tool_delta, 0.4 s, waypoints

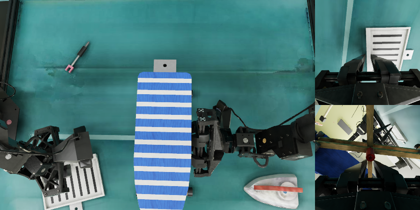R 11 655 99, -100 0 1, 0 75 -66, 11. L -234 782 72, 17 98 4, 24 0 -97, 10. Camera 799, -1 96 27, 100 1 0

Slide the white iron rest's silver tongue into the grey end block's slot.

R500500500500500500489 L509495467500500500490
